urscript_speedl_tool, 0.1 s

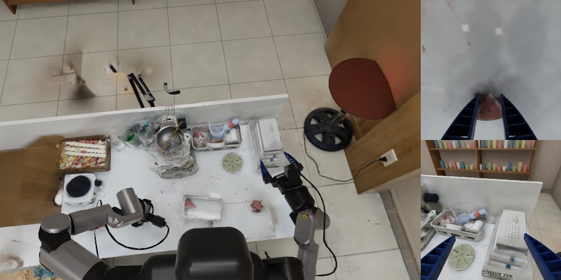R 265 1089 376, -34 26 90, 94 0 35, 102. L -294 1318 180, 0 100 1, -36 0 -93, 30. Camera 1347, 0 92 39, 100 0 0

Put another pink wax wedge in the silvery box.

speedl(in_tool([0.000, 0.000, 0.000, 0.00, 0.00, 0.00]), a=5) # right
rq_move(0) # right
speedl(in_tool([0.004, 0.001, 0.007, 0.00, 0.00, 0.00]), a=5) # left
rq_move(242) # left
